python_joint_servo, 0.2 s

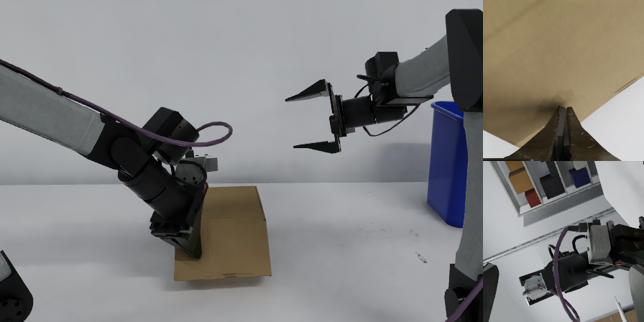R joints 5 102 77 -15 -67 69, 381 -106 257, 21 94 -25, -34 -17 -93, 87. L joints -47 75 40 -17 0 -23, 203 75 81, 42 -45 -79, -46 -85 24, 0. Camera -398 -15 464, 94 2 -35, 2 -100 0
right.servo_j([0.085, 1.786, 1.336, -0.254, -1.177, 1.204])
right.gripper.move(0.087)
left.servo_j([-0.815, 1.304, 0.694, -0.294, 0.000, -0.396])
left.gripper.move(0.000)

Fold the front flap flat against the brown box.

left.servo_j([-0.941, 1.336, 0.541, 0.070, -0.315, -0.531])
